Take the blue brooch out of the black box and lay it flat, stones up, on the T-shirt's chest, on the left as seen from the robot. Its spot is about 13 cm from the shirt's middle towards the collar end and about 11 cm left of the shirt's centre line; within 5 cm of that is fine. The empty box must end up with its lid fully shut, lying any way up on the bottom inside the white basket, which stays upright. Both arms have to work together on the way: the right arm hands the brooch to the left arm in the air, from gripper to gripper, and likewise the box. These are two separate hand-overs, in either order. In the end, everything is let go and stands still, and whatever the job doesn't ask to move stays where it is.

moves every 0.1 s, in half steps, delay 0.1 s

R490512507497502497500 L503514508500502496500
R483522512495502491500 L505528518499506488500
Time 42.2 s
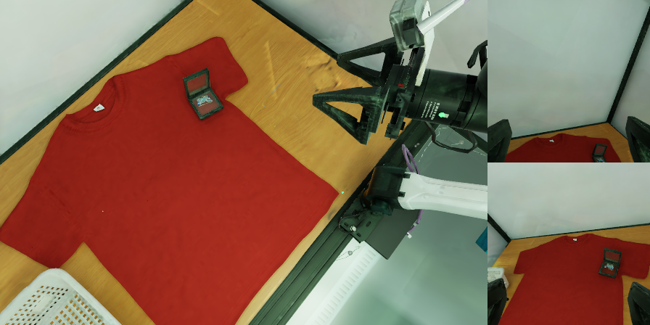C573 R527583304412530536545533583093 L445561226461486591590476535092

R458556529487508481494 L512560536497512477492
R438584544480510471494 L518578548500516467492
R420612560476516462491 L522600563500520456487
R411620569473518459495 L523606570503522451492
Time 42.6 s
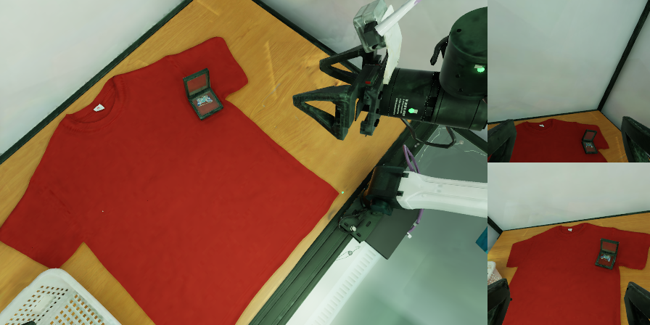C573 R522589307415539536549532581088 L447571231466494594590469531085

R406616569472520461492 L526604573506522448488
R409608573475522464495 L525604580507524446492
R410600575478524468491 L526600582508524444487
R411588578481526469494 L528594583511524443492
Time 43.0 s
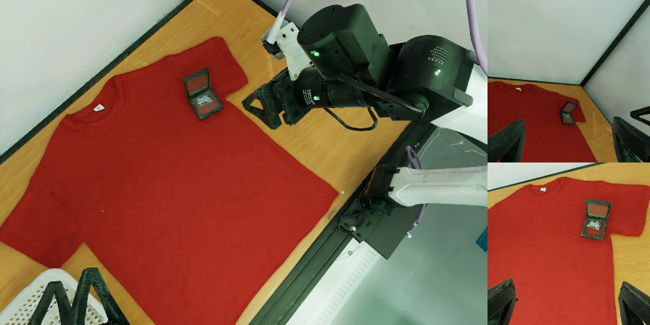C573 R505617317438572531566526571078 L451597244479510597579444523069

R408572581484528473492 L537588583515528443488
R405574582485530471495 L540584585517530444492
R410584582483532466492 L543578584520532443488
R417592579482532459494 L544568586521532444492
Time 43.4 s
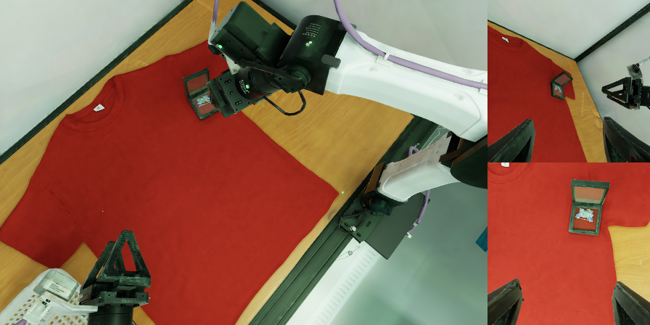C573 R489635328458587526577519561069 L454623257493522597559423522054

R432604572483530457492 L546568587521534444488
R447614566483528457495 L548566586523534445492
R479622550486524463493 L547562585525534446488
R499620539490520469495 L548558586526534444492
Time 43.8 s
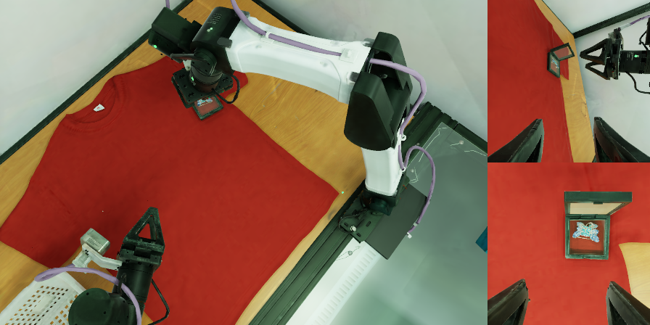C573 R473655338479596520585508552060 L459645270510525596534408520040

R514588526494516480500 L545544580528532449489
R511552523499514488500 L540522580530530454494
R506514520502510496500 L531482572535526468494
R502494521504510500500 L526464558535522477500
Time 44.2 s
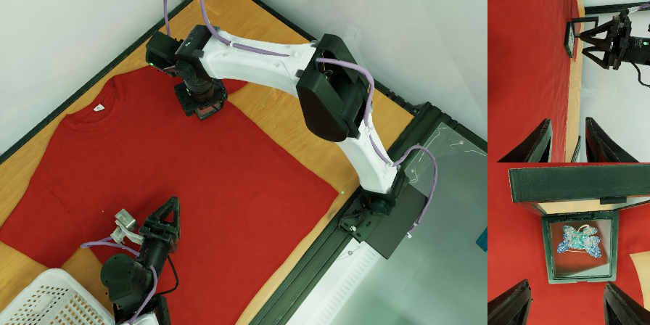C573 R474672340493599515588499547056 L464667280526522594507402521028

R501488518506508501500 L521448536530516487500
R501488518506508501500 L516446523525512494500
R502488519506506501500 L514448513521510498500
R501488516506506501500 L509454513519508502500
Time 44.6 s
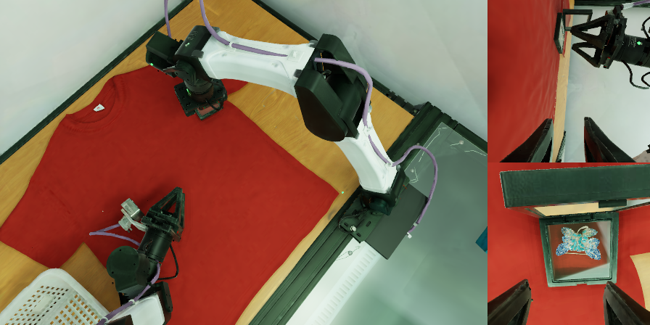C573 R474672341493599515589499546056 L465667284532513594499401514026

R501488516504506500500 L508460512516506503500
R501492512 L508462512516506503500
R504496506 L507468510514506504500
R507502499 L506480505508504502500
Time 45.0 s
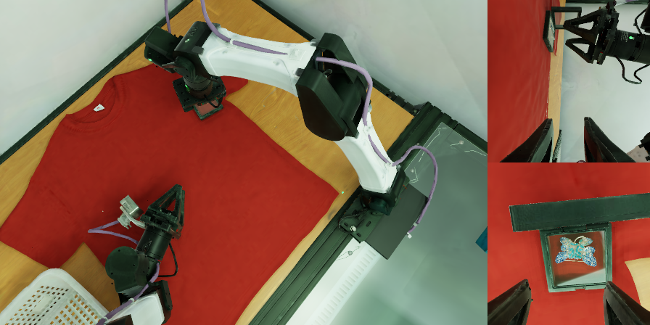C573 R473671343492598518590500544056 L466663286534508594500400509026

R507506494 L504492502
R507506494
R504504495
R504502495
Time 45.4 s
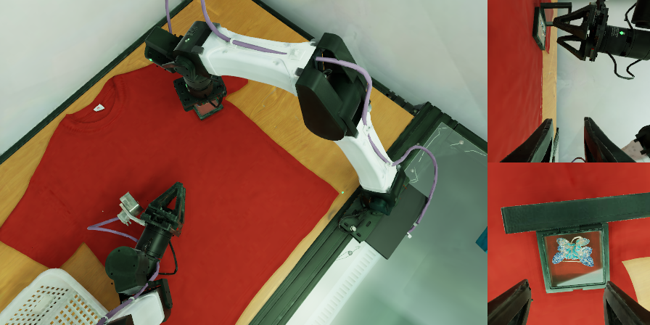C573 R474671343493598518590499543056 L467661286535506593500400506026

R502500496
hold
hold
hold
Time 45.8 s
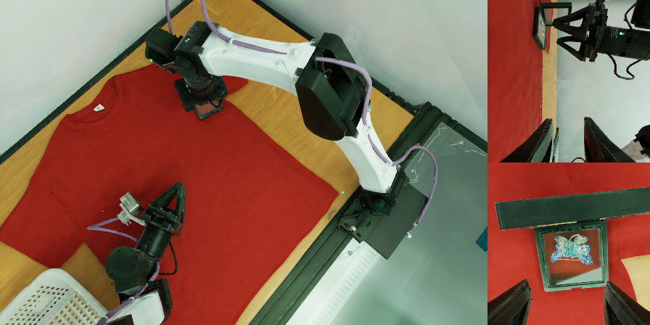C573 R474671343493598518590498543056 L467661286535506593500400506026

hold
R499516506496502500500
R499532513490506498500
R498538514488508497500
R497536516486508496500
R499520506489506499500
R496502498492504503500
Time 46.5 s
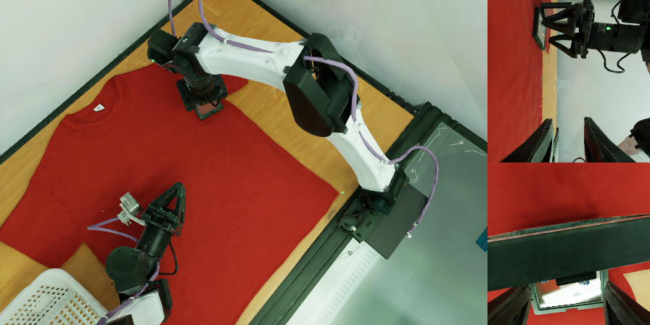C573 R475677346498599515591496541056 L467661286535506593500400506026

R496494494494502504500
R496492494
R495492496
R495492497
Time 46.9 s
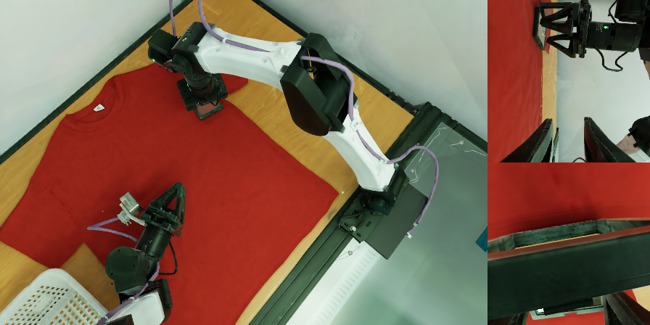C573 R475678346498599513592496540056 L467661286535506593500400506026

R495492497
R496494500
R498496499
R499496502
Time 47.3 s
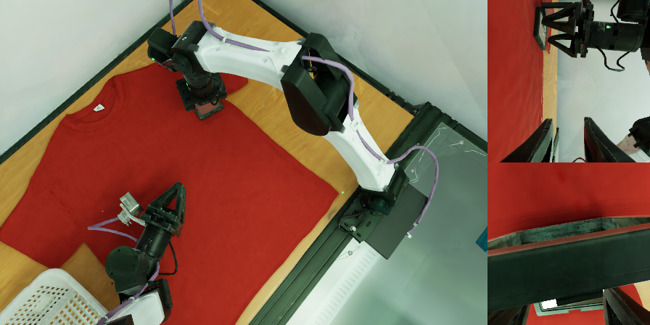C573 R474678345497599512592498540056 L467661286535506593500400506026

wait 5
R500506500
R500512500
R500518500
R500524500
R500524500
R503524499
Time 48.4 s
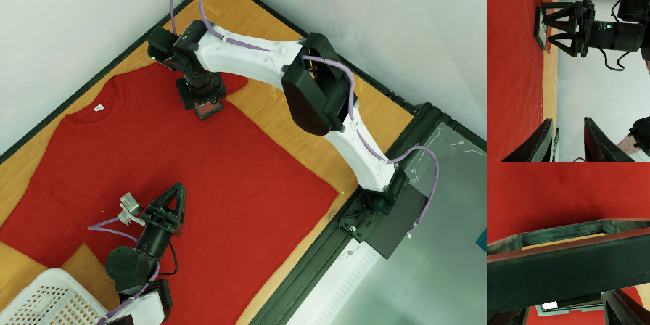C573 R474677345496599511592499540056 L467661286535506593500400506026

R503522499
R503520499
R503520499501500498495
R503520499501500498495
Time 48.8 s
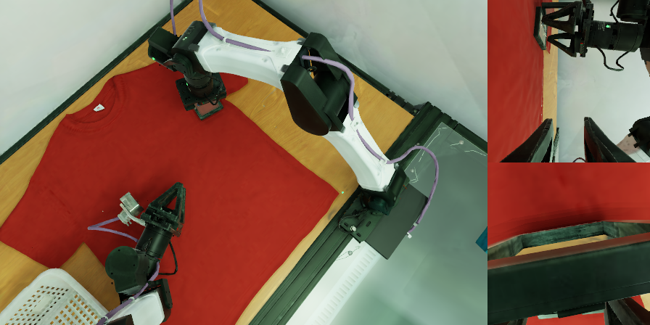C573 R474678345496599512592499540055 L467661286535506593500400506026

R503518497501500498492
R503512499501500498492
R503510499501500498492
R507508499502500496492
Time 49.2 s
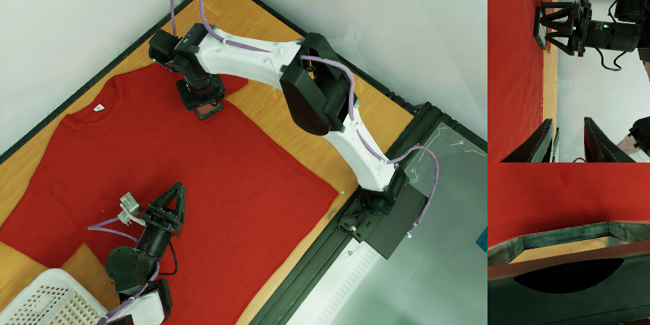C573 R473679345495599511592500540045 L467661286535506593500400506026

R509508500500500496492
R510508498500500496492
R512508499501500494492
R512508499501500494495
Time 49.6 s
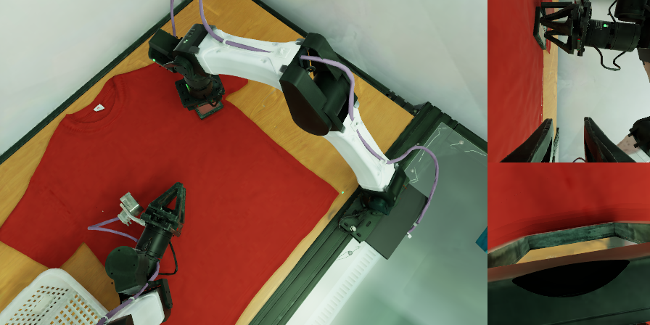C573 R473679345494599512592501540039 L467661286535506593500400506026

R512506499501500494495
R513488495501500494506
R514470493501498494500
R517434482496472494500
R519398469494446495500
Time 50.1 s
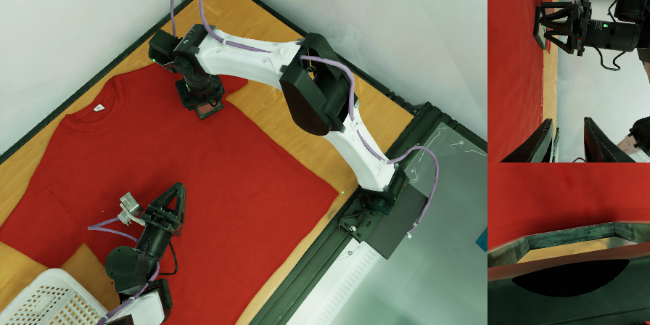C573 R473679345494599512592501540039 L467661286535506593500400506026

R515390443490406498500
R500386423489376510500
R481388408485356524500
R475402396481344527500
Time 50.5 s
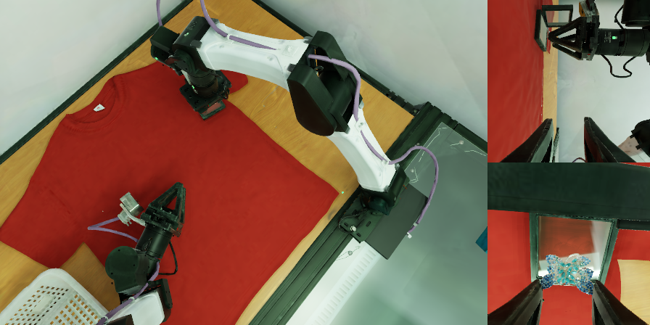C573 R478675341501600506577496563039 L467661286535506593500400506026

R470420385480338528500
R472434379478336528500
R475442378480336535500
R477442379479336545500
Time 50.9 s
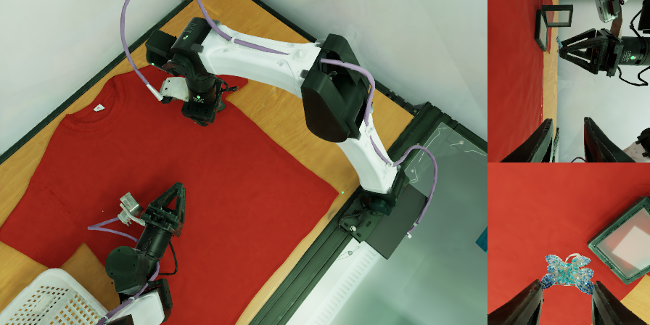C573 R476668328495600492510508599039 L467661286535506593500400506026

R476444381480338553500
R473442382479340559500
R466442392480356561500
R466444401479370559500
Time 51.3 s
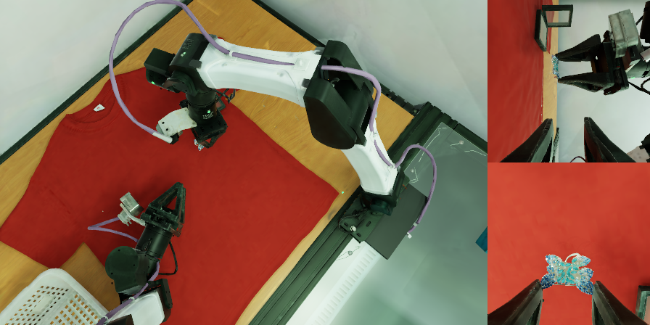C573 R477668315495598479450516585039 L467661286535506593500400506026

R468444421481400551500
R469442437484424545500
R473444454486450535500
R475446464488468530500
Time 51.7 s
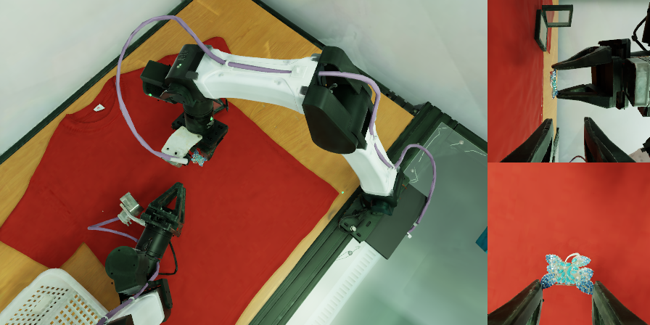C573 R476667305494595468412510546039 L467661286535506593500400506026

R475448469489480524500
R477448469490486522500
R477448469488488521500
R476448471488490521500
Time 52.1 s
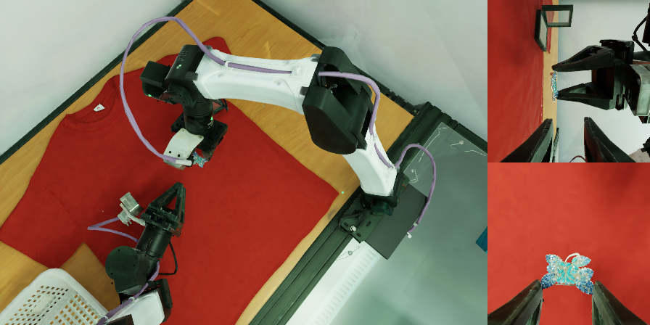C573 R475667305494594467408508539039 L467661286535506593500400506026

R477450474489492519500
R480454482492494516500
R488466488495498511500
R496484494
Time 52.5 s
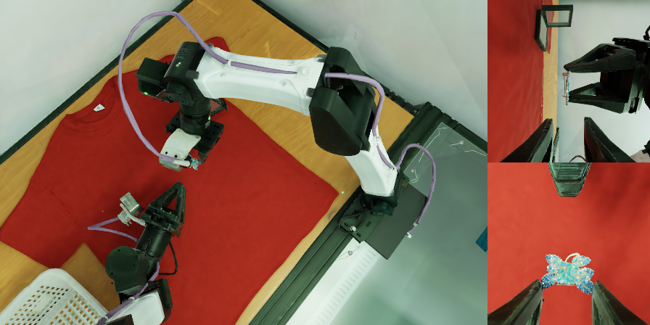C573 R472662302487592463406501535039 L467661286535506593500400506026

R503502497
R504510500
R504510502
R501510503
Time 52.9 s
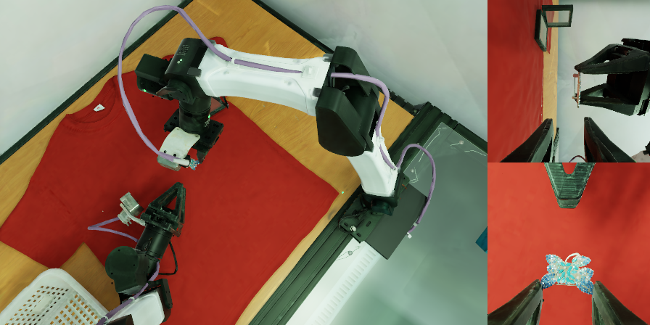C573 R472659301486591462406500535039 L467661286535506593500400506026

R501510503
R501510503
R501510503
R501510503
R501510503
R501510503
R501508503 L506496520
R501508503 L515494540
R501508503 L522490558499500502500
R501508503 L524492568
R501504503 L516506556
L509520544491496500500
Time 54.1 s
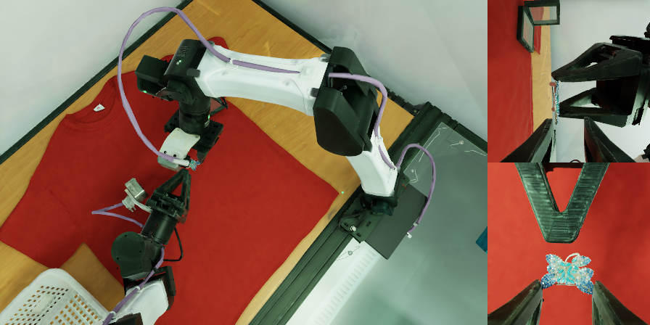C573 R472660301487591462406501535039 L470656294537503593502400503026

L503530532489496499500
L503534526489498499500
L503532521492498498500
L502530519492498498500
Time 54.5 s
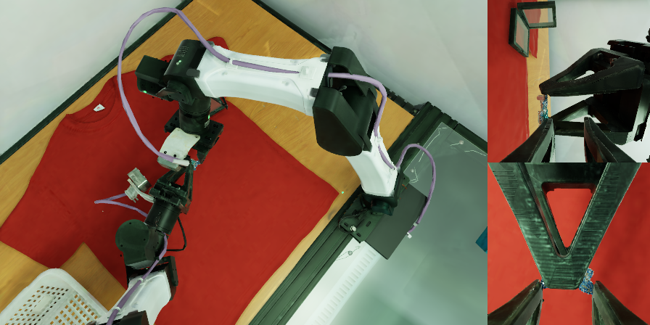C573 R472661301487592462406501535039 L471656298536504593502400503026

L502532514492498498500
L501530512492500498500
L502532510492500498500
L503532508492500498500
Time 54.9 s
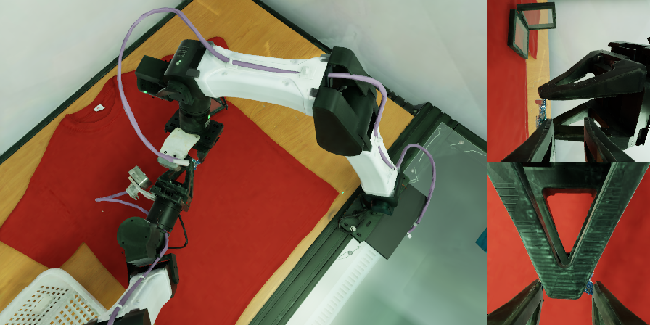C573 R472661301487592463406501535039 L471656299535504594502400503026

L503532508492500498495
L503532508492500498495
L502530505492500498492
R500498496 L501524503492500498492
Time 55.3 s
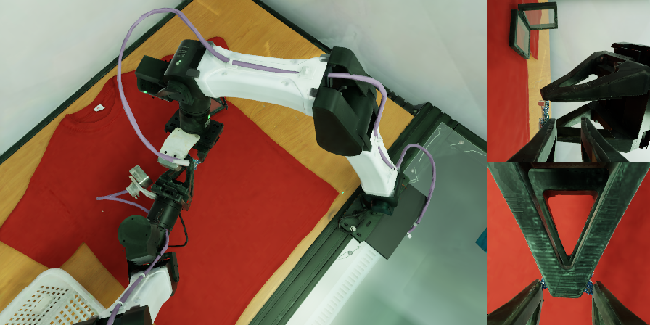C573 R472661302488592464406501535039 L471657300535504593502400503020

R498496495 L500520500494500499492
R498494495 L500516500494500499493
R498494495 L500512500494500499494
R498496495 L500510500496500498495
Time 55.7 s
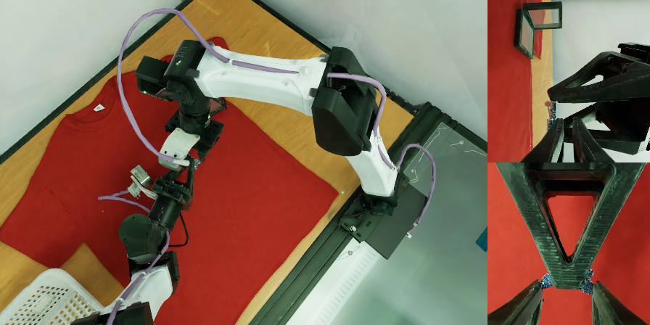C573 R473661302488592464406502535039 L471658300535505593502400505009

R498496495 L500506500496500498495
R498496495
R498496495
R498496495
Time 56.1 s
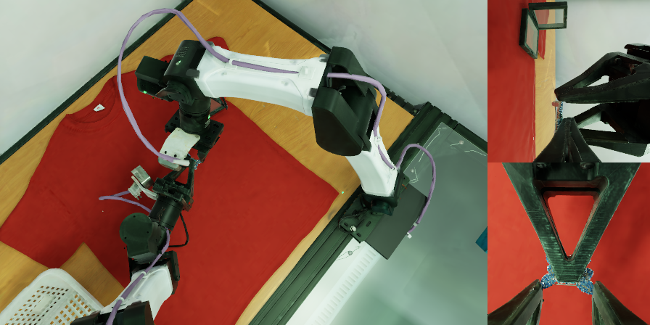C573 R473661302488592464406502535039 L471660300535507593502400506000

R498496495
R498496495
R498496495
R498496495
R500496496
R500496496
R500496496
R500496496
R499496497
R499496497
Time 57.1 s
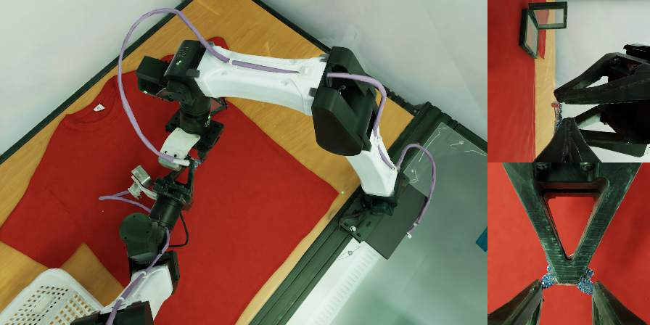C573 R473661302488592463407502536039 L471660300535507593502400506000

R499496497
R499496497
R498496499
R498496499
R498496499 L500494496
R498496499 L497488492
R498496499 L494486480
R498496499 L490484469
L484490458
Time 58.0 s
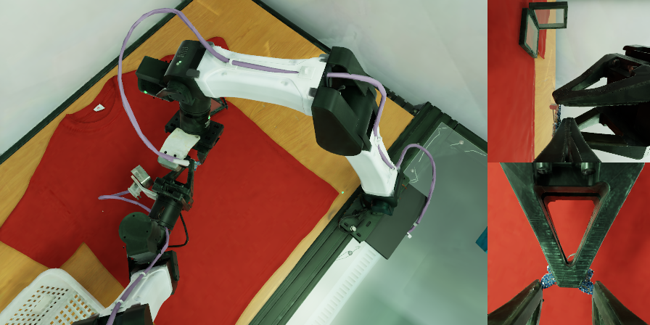C573 R472661301487591461407502536039 L471659300535507593501400507000

R500500509506500501500 L483494450
R500502513509500500500 L480500453504500502509
R501502516509500500500 L481504456505500503509
R503502517510500498500 L485506466505500503535
